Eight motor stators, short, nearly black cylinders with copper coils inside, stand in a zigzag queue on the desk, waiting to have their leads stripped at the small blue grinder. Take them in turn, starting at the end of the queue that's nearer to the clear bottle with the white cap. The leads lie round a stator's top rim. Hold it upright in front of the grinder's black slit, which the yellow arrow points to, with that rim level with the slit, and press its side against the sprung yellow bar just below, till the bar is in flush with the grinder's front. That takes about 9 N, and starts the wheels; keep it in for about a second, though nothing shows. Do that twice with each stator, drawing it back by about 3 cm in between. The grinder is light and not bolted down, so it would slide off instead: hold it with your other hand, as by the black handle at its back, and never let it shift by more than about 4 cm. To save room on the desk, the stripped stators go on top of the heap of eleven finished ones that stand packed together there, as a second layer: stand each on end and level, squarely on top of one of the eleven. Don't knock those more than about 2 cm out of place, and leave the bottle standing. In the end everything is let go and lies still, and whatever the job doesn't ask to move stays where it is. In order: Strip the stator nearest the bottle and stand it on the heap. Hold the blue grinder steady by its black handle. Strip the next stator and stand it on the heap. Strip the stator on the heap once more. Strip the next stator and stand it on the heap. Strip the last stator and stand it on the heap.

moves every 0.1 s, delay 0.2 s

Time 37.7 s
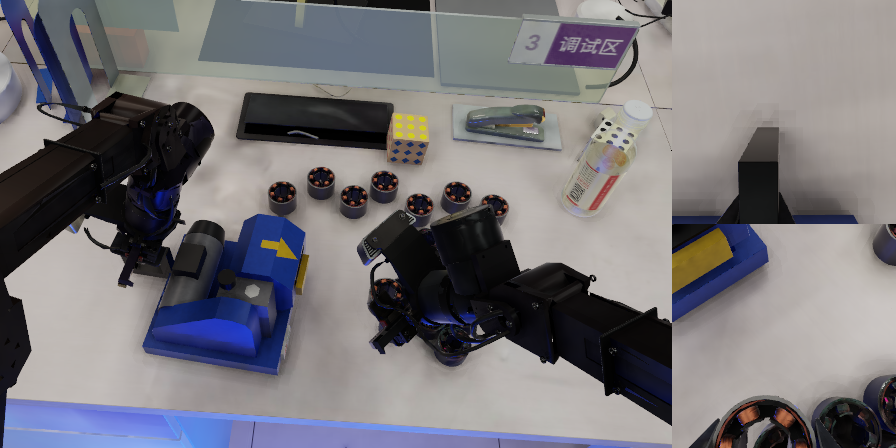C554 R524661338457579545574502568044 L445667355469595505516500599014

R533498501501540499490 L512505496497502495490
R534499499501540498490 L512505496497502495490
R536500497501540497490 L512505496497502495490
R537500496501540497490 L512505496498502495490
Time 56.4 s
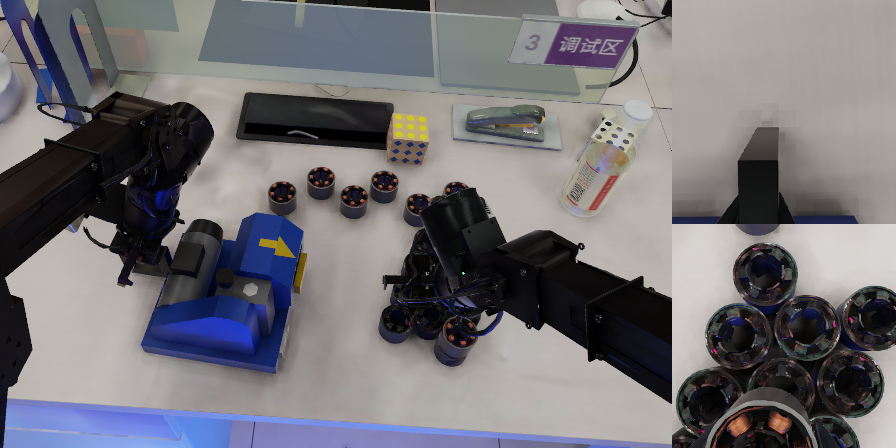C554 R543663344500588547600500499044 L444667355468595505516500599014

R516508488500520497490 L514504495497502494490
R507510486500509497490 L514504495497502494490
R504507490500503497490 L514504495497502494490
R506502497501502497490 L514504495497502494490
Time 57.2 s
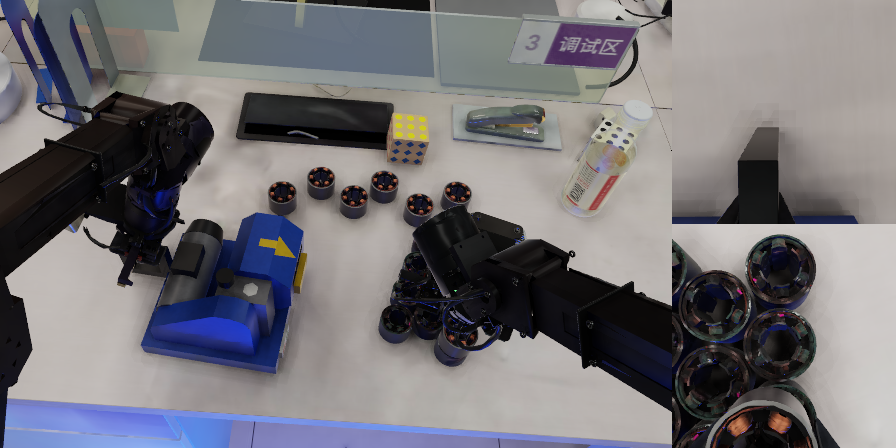C554 R550666339517588543592501462044 L444667355468595505516500599014

R505499500501501497490 L514504495497502494490
R503499500 L514504495497502494490
R502500500 L514504495497502494490
L514504495497502494490
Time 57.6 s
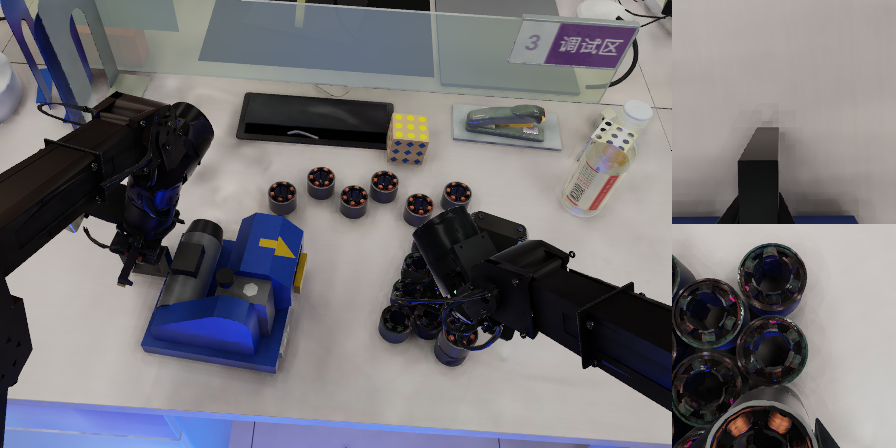C554 R551666340520587544592499461044 L444667355468595505516500599014

L514504495497502494490
R499502498 L514504495497502494490
R497504497 L514504495497502494490
R497505498 L514504495497502494490
R498505500 L514504495497502494490
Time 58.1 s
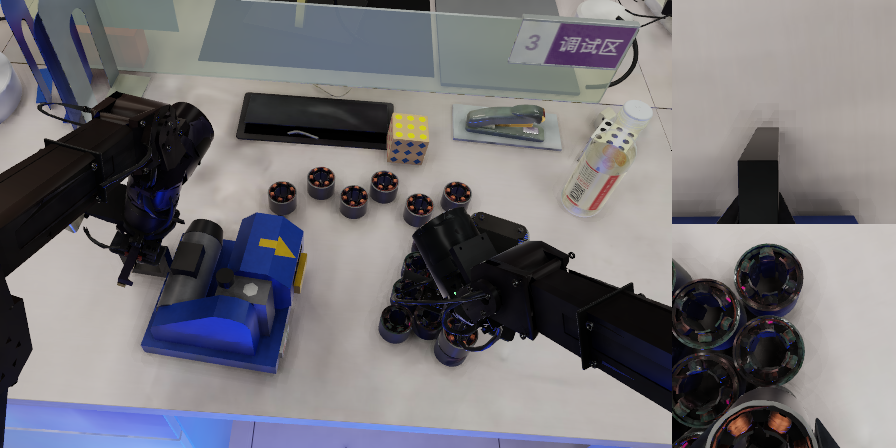C554 R551666339521587544592498461044 L444667355468595505516500599014

R499504501500500500514 L514504495497502494490
R499503501500500500513 L514504496497502494490
R499502501500500500510 L514504495497502494490
R498503499 L514504495497502494490
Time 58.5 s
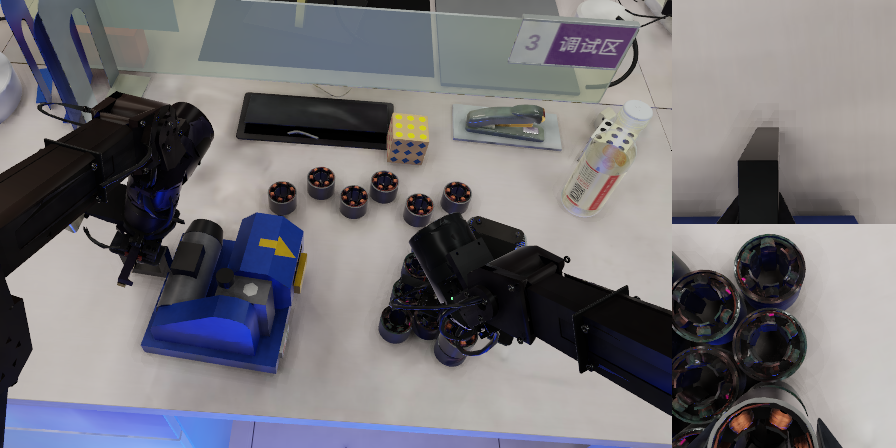C554 R551667339521587545592498461050 L444667355468595505516500599014

R499503499 L514504495498502494490
R499503499 L514504495497502494490
R499495499 L514504495497502494490
R499486499 L514504495497502494490
R499472500499489501500 L514505495497502494490
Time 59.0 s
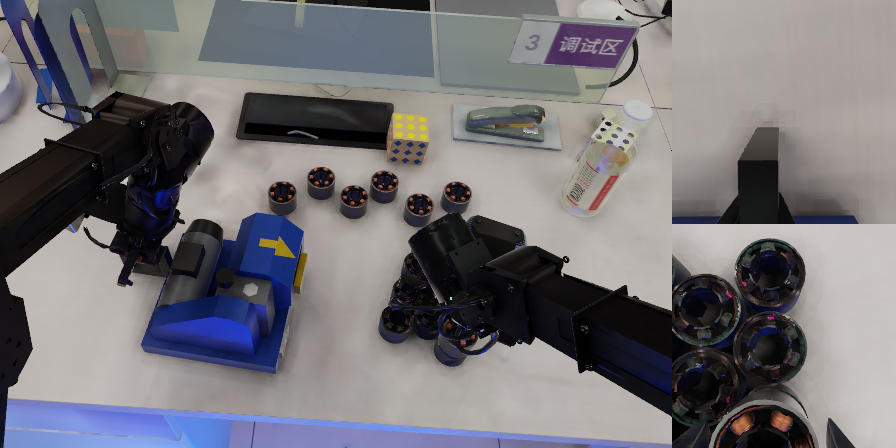C554 R551667339521587545592498461056 L444667355468595505516500599014

R499462500499478501500 L514504495497502494490
R500471511499470500500 L514504495497502494490
R502486521498467499500 L514504495497502494490
R503500533498464500500 L514504495497502494490
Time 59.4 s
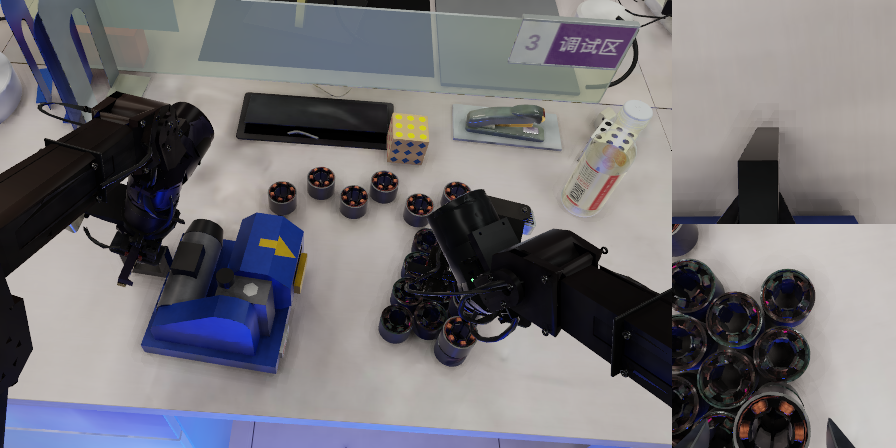C554 R551656341513587548597499475056 L444667355468595505516500599014

R503504542500461500500 L514504495497502494490
R502506546501460501500 L514504495497502494490
R502505545501459501500 L514504495497502494490
R501505544501459501500 L514504495497502494490
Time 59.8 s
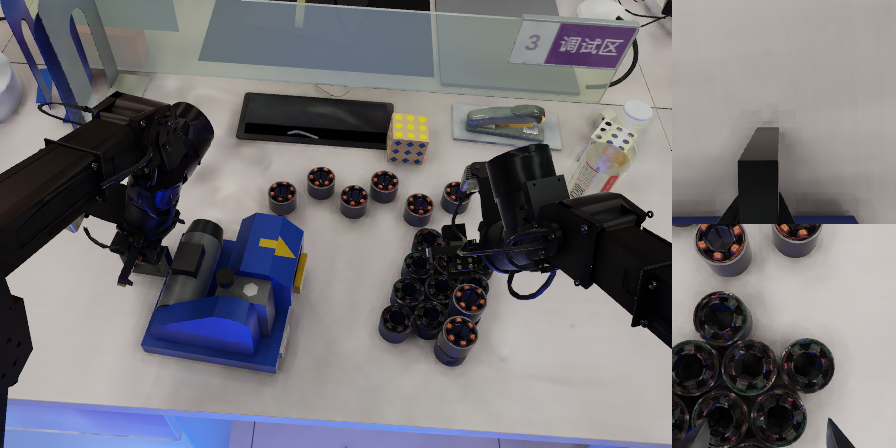C554 R554656354493588547599499516056 L444667355468595505516500599014

R502506542500459501500 L514504495497502494490
R502506540500460501500 L514504495497502494490
R503507537499460502500 L514504495498502494490
R502510532499460502500 L514504495498502494490
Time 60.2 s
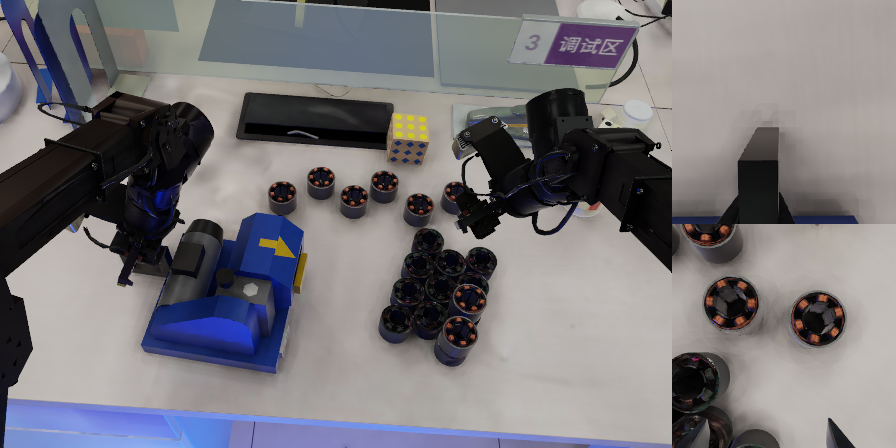C554 R557659373472588539580499560056 L444667355468595505516500599014

R501513525498461502500 L514504495497502494490
R497515509498469502500 L514504495497502494490
R495516495497477503500 L514504495497502494490
R494506493498487503500 L514504495497502494490
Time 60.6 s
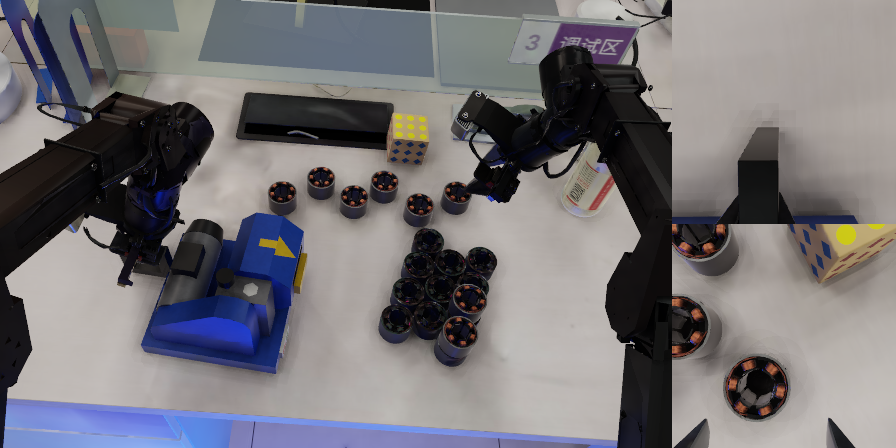C554 R560664389459588522546499589056 L444667355468595505516500599014

R494499495499494504500 L514504495497502494490
R496496496500497504500 L514504495497502494490
R496496498500498504500 L514504495497502494490
R496497498500499503500 L514504495497502494490
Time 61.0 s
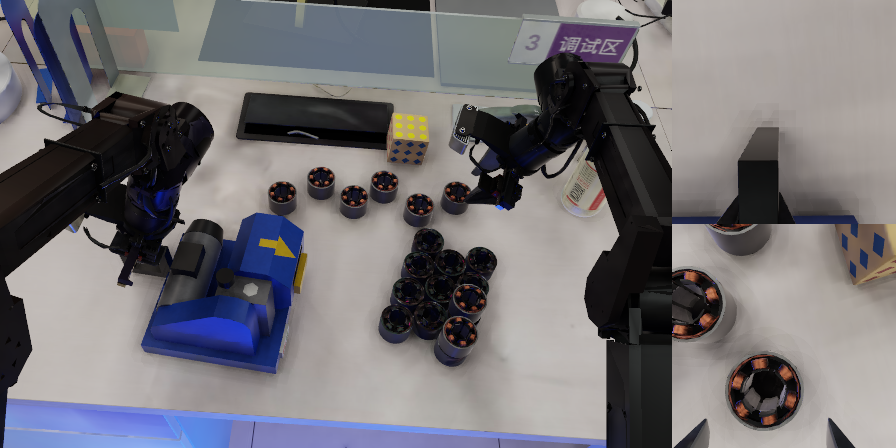C554 R559668388456589514532501595056 L444667355468595505516500599014

R496496498499499503500 L514504495497502494490
R497497498 L514504495497502494490
R497498498 L514504495497502494490
R499501498 L514504495497502494490
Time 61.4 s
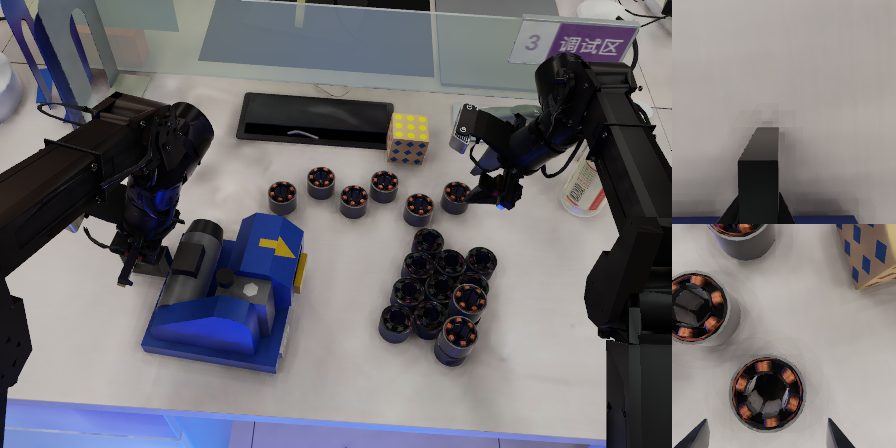C554 R559667388454588514531502595056 L444667355468595505516500599014

L514504495497502494490
L514504495497502494490
L514504495497502494490
R495505502 L514505495497502494490
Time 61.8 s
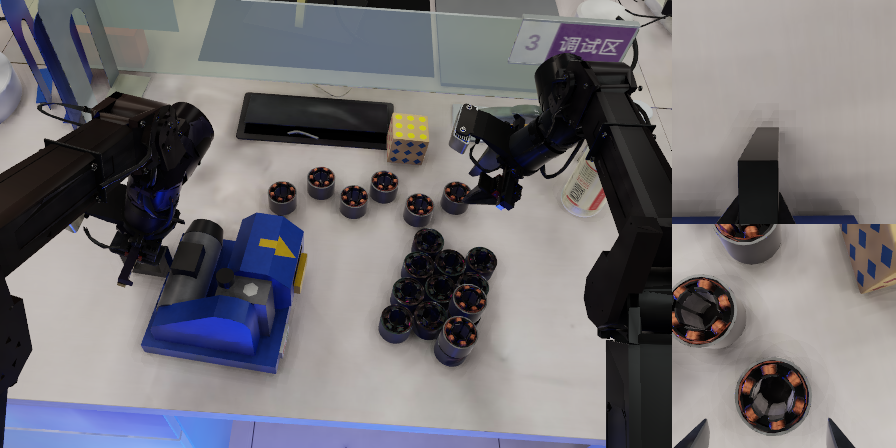C554 R558667387453588513531503595056 L444667355468595505516500599014

R490511504 L514504495497502494490
R489519504 L514504495497502494490
R490525503 L514504495497502494490
R495522503 L514504495497502494490
R499516504 L514504495497502494490
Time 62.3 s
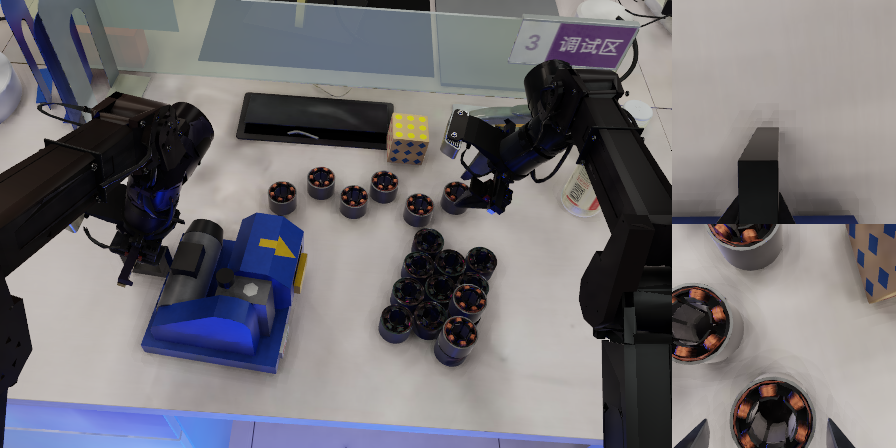C554 R555672388453587512530503595056 L444667355468595505516500599014

R501510503501501500472 L514504495497502494490
R501504502501501500472 L514504495497502494490
R500501500500501500484 L514504495497502494490
R500502500500501499486 L514504495497502494490
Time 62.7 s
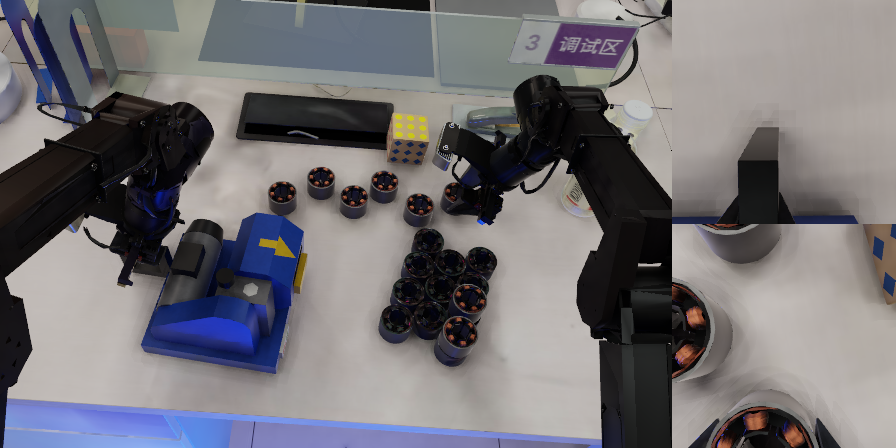C554 R554677389453587513530502595044 L444667355468595505516500599014

R500502500500501499486 L514504495497502494490
R501501500499501499486 L514504495497502494490
R501494500 L514504495497502494490
R501487499 L514504495497502494490
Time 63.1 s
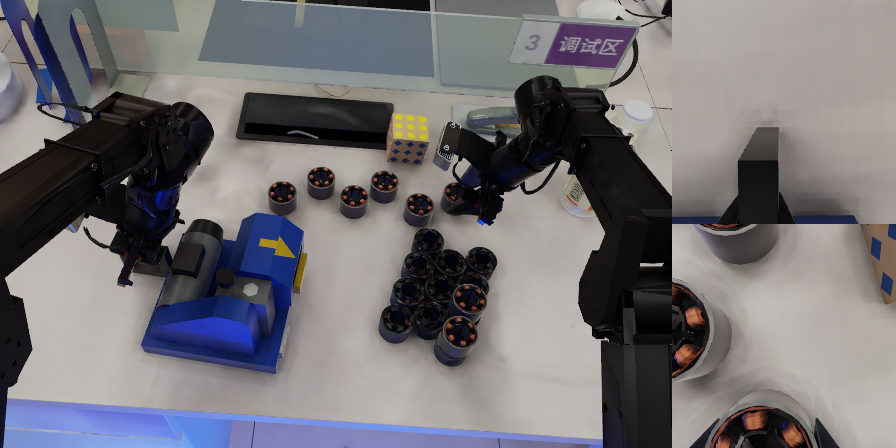C554 R554677389452587514531502595043 L444667355468595505516500599014

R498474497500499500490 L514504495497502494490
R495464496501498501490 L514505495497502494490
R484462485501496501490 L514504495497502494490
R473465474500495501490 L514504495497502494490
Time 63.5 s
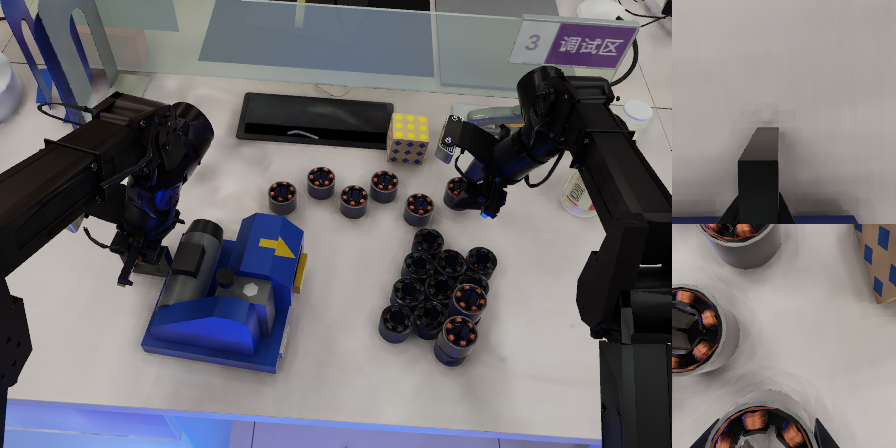C554 R555671388454588513531503595043 L444667355468595505516500599014

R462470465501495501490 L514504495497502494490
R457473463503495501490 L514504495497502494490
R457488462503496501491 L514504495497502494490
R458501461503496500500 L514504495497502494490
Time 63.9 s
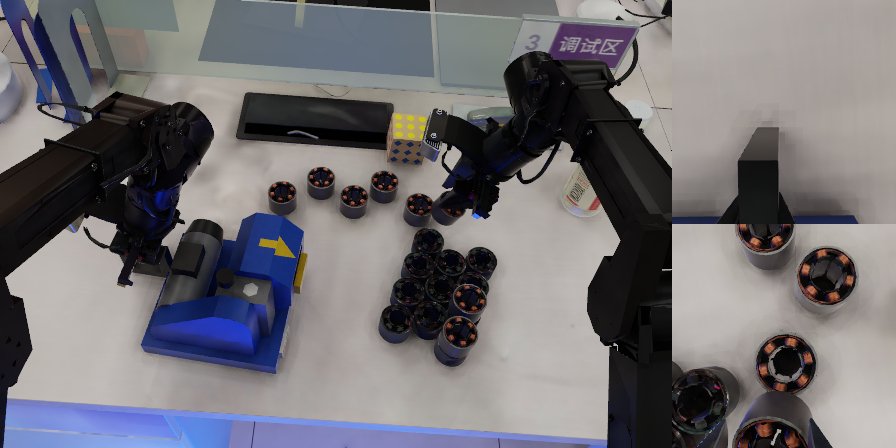C554 R545660377453588508525504597034 L444667355468595505516500599014

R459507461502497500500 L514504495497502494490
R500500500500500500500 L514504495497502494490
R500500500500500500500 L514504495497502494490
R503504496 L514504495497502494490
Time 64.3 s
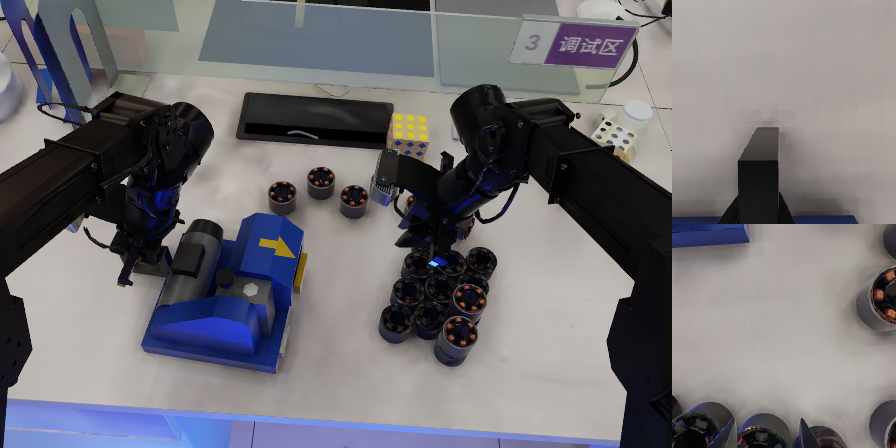C554 R529660361452588505519504598029 L444667355468595505516500599014

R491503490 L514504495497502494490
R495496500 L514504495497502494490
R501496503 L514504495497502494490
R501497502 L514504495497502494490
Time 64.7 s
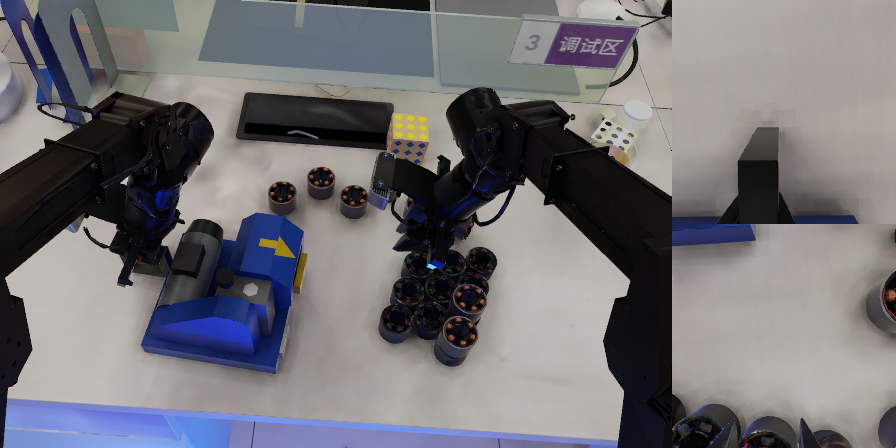C554 R530661360453588504519506598029 L444667355468595505516500599014

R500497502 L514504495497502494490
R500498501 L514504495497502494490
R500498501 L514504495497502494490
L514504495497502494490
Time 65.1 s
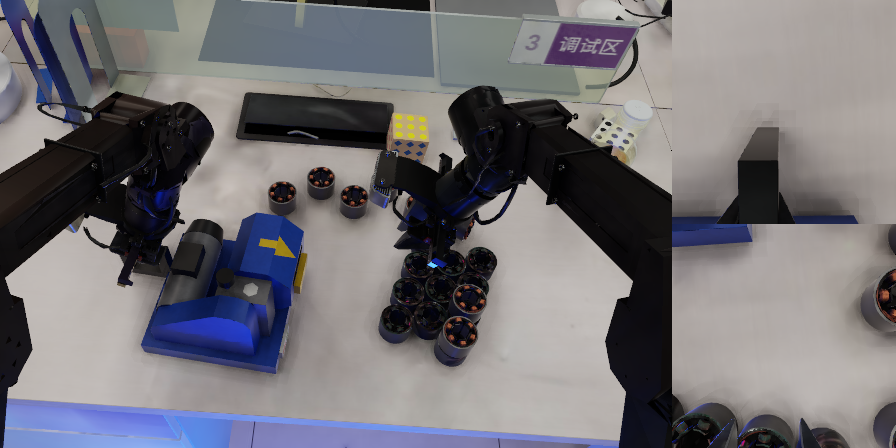C554 R530661360452588505519505598029 L444667355468595505516500599014

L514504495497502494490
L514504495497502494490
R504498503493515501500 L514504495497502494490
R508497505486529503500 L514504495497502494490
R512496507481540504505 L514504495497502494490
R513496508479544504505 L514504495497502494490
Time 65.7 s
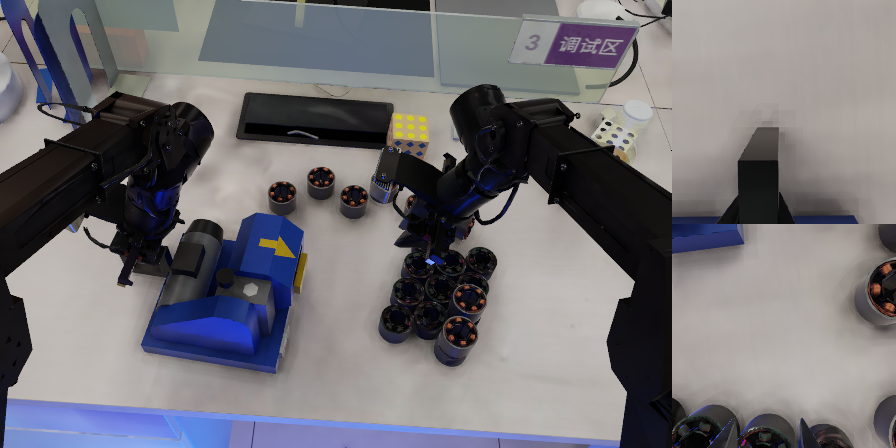C554 R531660361452588506530510595029 L444667355468595505516500599014

R512496508479545504506 L514504495497502494490
R513497507478545503500 L514504495497502494490
R513499507478546503505 L514504495497502494490
R514501507478546503500 L514504495497502494490
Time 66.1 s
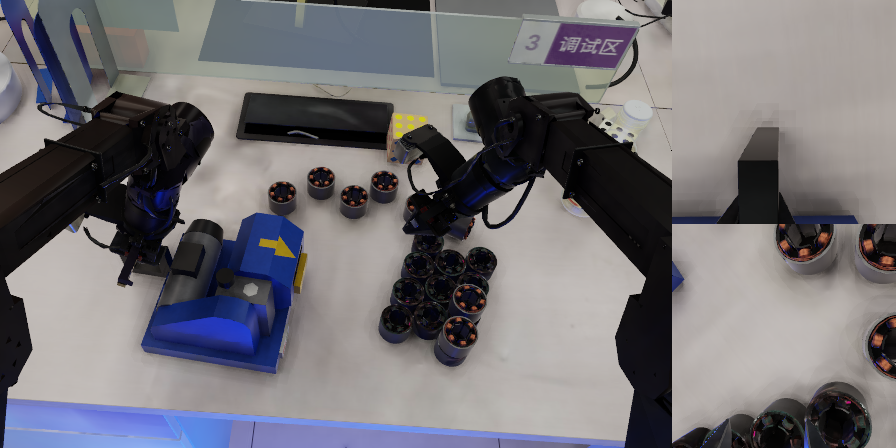C554 R535659364453588510572532561035 L444667355468595505516500599014

R514504506477546503505 L514504495497502494490
R514504507477546503500 L514504495497502494490
R514506506477546503505 L514504495497502494490
R515507506478546504500 L514504495497502494490
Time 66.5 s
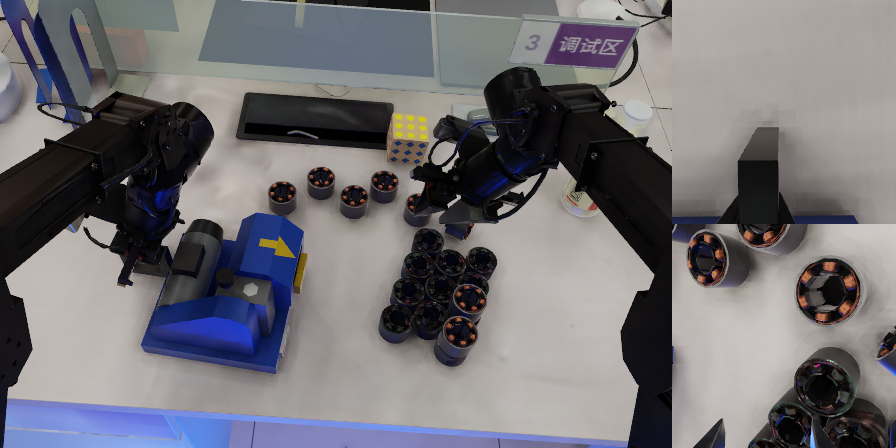C554 R540657367456589513590544503041 L444667355468595505516500599014

R515507507479547505505 L514504495497502494490
R515507508480547505500 L514504495497502494490
R515508509481547505506 L514504495497502494490
R515508509481547506500 L514504495497502494490
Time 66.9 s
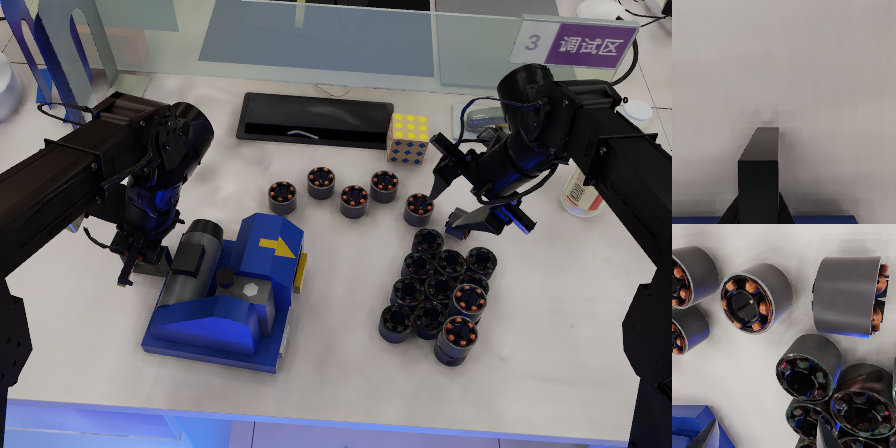C554 R544658369458590514570542442047 L444667355468595505516500599014

R515509509481547506505 L514504495497502494490
R515510509481547505500 L514504495497502494490
R515511509481547505505 L514504495497502494490
R515511509481548505500 L514504495497502494490
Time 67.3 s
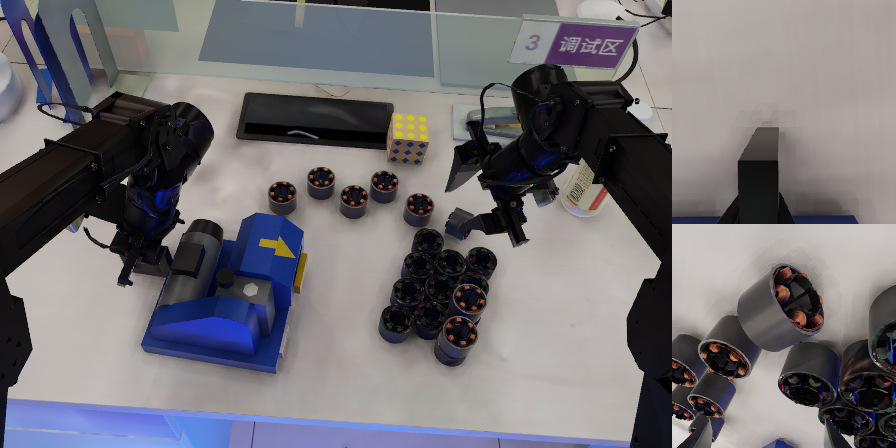C554 R549659372461590517522527406054 L444667355468595505516500599014

R514511508483544504505 L514504495497502494490
R513510507484539504500 L514504495497502494490
R508508504490524502500 L514504495497502494490
R506507500495511500500 L514504495497502494490
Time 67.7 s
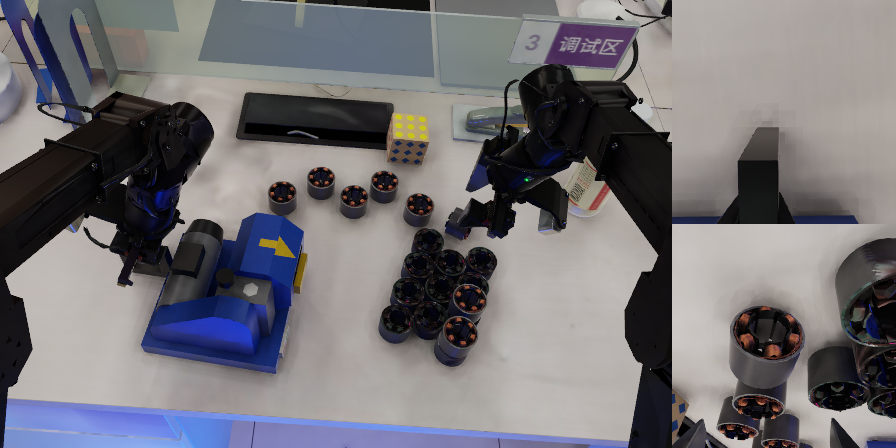C554 R553662376464592518466505406060 L444667355468595505516500599014

R503506498498503498500 L514504495497502494490
R502505499 L514504495497502494490
R502503500 L514504495497502494490
R502503500 L514504495497502494490
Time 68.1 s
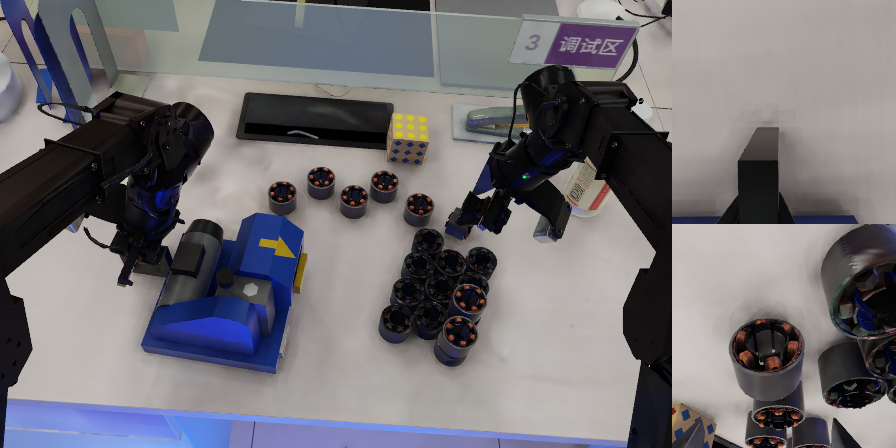C554 R555663376465592518452499412061 L444667355468595505516500599014

R502503500 L514504495497502494490
R501502500 L514504495497502494490
L514504495497502494490
L514504495497502494490
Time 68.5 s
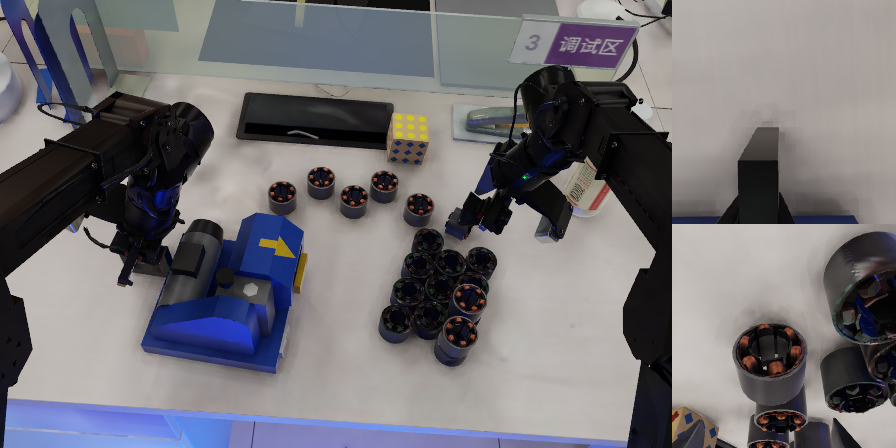C554 R555663376467593518452500412061 L444667355468595505516500599014

L514504495497502494490
R497506502 L514504495497502494490
R493510504500501500500 L514504495497502494490
R490515506 L514504495497502494490
R489518507500502500500 L514504495497502494490
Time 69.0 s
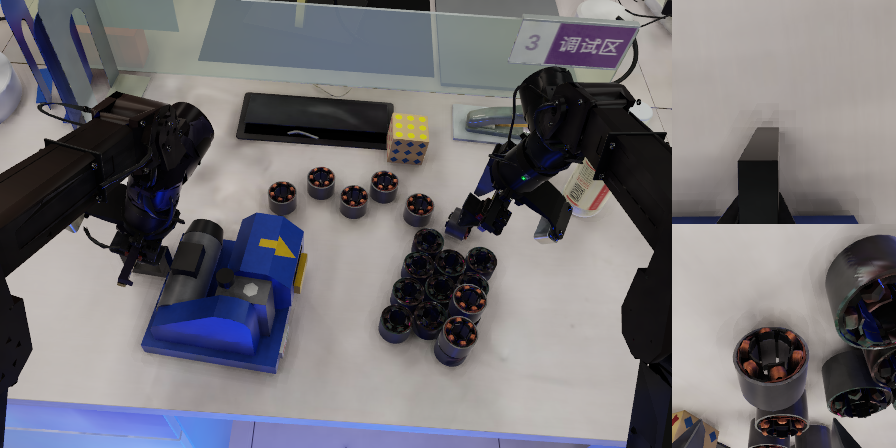C554 R555664377467593518452500412061 L444667355468595505516500599014

R493519505 L514504495497502494490
R497518503 L514504495497502494490
R499515502 L514504495497502494490
R500513501 L514504495497502494490
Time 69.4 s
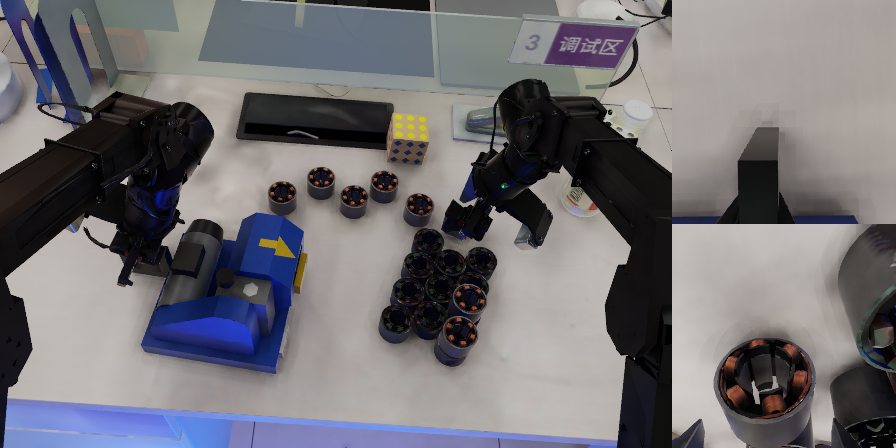C554 R551671378468593518451500413061 L444667355468595505516500599014

R500508500500501500467 L514504495497502494490
R500503500500501500467 L514504495497502494490
R500501500500500500480 L514504495497502494490
R500501501500500500487 L514504495497502494490
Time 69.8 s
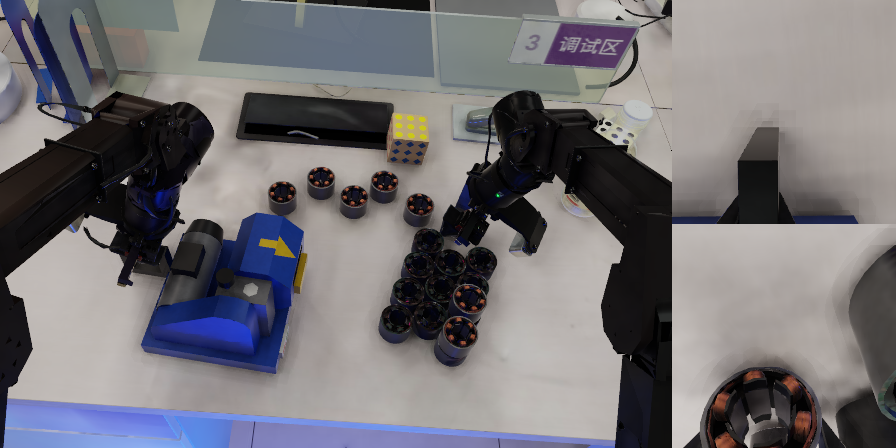C554 R551675378468593518450500413045 L444667355468595505516500599014

R500500500500500500487 L514504495497502494490
R500500500500500500487 L514504495497502494490
R501492500 L514504495498502494490
R501484500 L514504495497502494490
R503472498 L514504495497502494490
R505464497 L514504495497502494490
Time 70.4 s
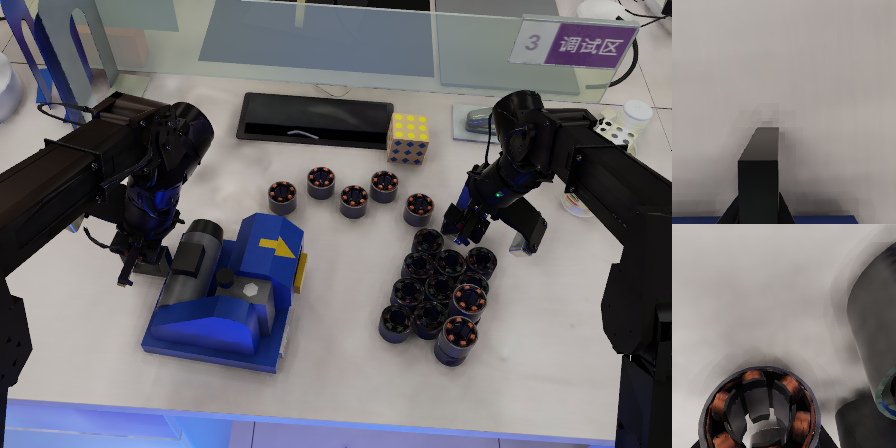C554 R551674378468593518450499413042 L444667355468595505516500599014

R509469495506493495490 L514504495497502494490
R511478495511485488490 L514504495497502494490
R514489495515479483490 L514504495497502494490
R515494496517475480490 L514504495497502494490
